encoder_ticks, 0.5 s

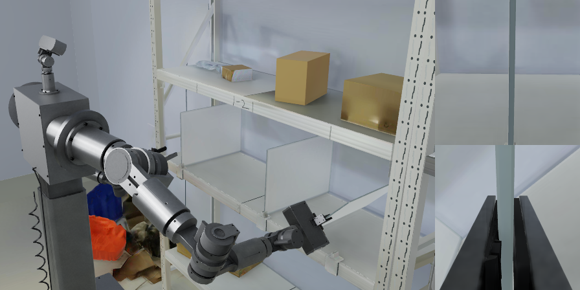R joints 65 -16 -70 -82 40 -2 71, 688 -749 137, 99 11 -9, 2 -74 -67, 4. L joints 70 77 -30 -79 80 72 -98, 618 224 104, 98 1 18, 1 -100 0, 96. Torso joints 68. Base. Camera -510 -1734 961, 55 76 -34, 81 -59 0
2792,1862,1248,1109,2502,2026,2855,4,2839,2920,1707,1151,2960,2867,939,96,68,0,0,2048

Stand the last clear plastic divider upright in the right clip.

2672,1903,1380,1097,2427,2072,2751,0,2839,2920,1707,1151,2960,2867,939,96,68,0,0,2048
